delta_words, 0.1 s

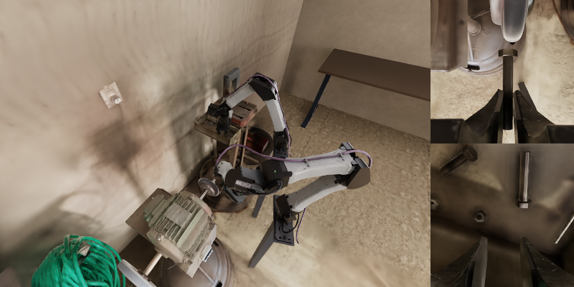R 46 863 894, 4 93 36, 96 6 -27, 26. L 48 671 346, -57 74 35, 52 0 86, 8. Camera 1834, 0 73 68, 100 0 0

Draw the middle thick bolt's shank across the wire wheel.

R right 17 down 13 away 5 tipaway 1 cw 1 tipright 5 open 1 L right 0 tipaway 0 close 8
